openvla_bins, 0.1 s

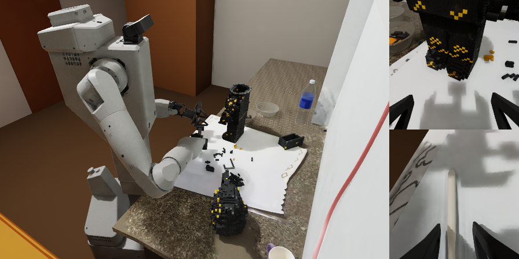R 34 95 1516, 11 17 98, 99 10 -13, 37. L 76 -57 1577, 92 35 17, -7 58 -81, 89. Camera 964, 0 -83 -56

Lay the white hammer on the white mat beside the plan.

128 129 130 128 128 128 107 128 128 128 128 128 128 253
